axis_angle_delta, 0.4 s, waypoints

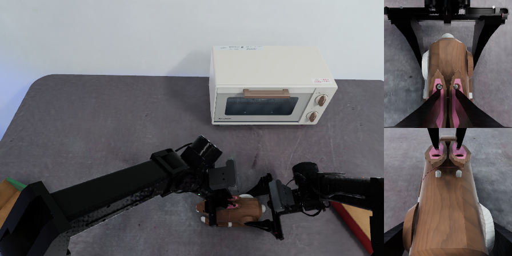R 275 -162 27, 3 87 -50, 100 -3 0, 74. L 276 -106 90, -2 -63 -78, -100 3 -1, 17. Camera 3 -5 739, 62 -1 -79, -1 -100 1

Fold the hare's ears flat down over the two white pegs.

right position: -0.1 0.3 0.0; rotation: -0.65 0.02 0.76 0.7; gripper: 3.4
left position: -0.1 -0.2 -1.7; rotation: 1.00 0.00 -0.02 6.0; gripper: 1.6
